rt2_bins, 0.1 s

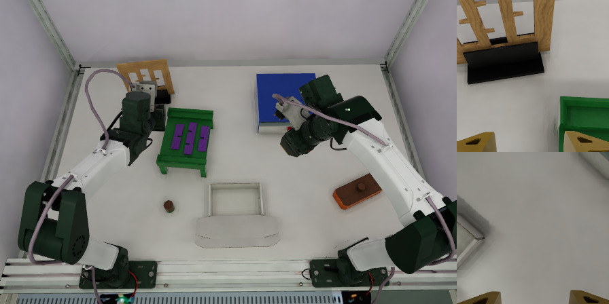R 282 -154 217, 32 29 -90, 67 -74 0, 31. L 427 229 168, 84 -1 -54, -2 -100 -3, 33. Camera -168 6 954, 50 0 -87, -1 -100 -1

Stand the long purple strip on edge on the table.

0 128 128 128 128 128 128 172 121 119 128 128 141 125 166
